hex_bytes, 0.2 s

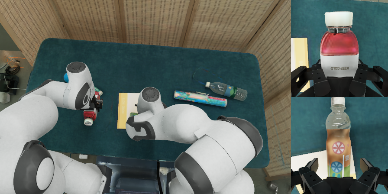R 3 1105 334, -8 100 1, -20 -1 -98, 85. L -259 1048 360, -2 98 -18, -100 -2 3, 53. Camera 1188, 1 93 38, 100 -1 0

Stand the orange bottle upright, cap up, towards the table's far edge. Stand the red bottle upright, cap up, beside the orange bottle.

83A80891180575A7F9005800800800800800800D74
